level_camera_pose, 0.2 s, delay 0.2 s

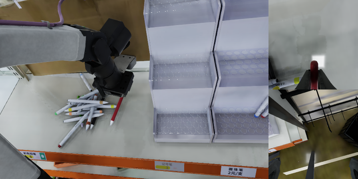R 415 248 66, 16 89 42, 92 2 -39, 90. L -127 499 343, 8 99 13, 93 -3 -38, 9. Camera 550, -14 81 57, 98 18 0
R604562266516589542592502461090 L468625336508599513593497462009

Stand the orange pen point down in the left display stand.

L469604334531589532585489449000
